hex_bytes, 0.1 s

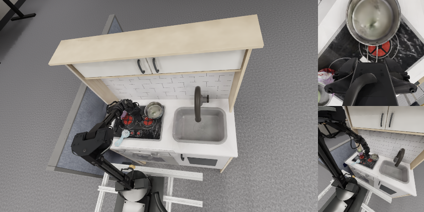R -267 687 341, 10 99 8, 58 0 -81, 47. Camera 746, -21 85 48, 97 24 0

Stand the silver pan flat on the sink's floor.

8017FB8018008008001C2
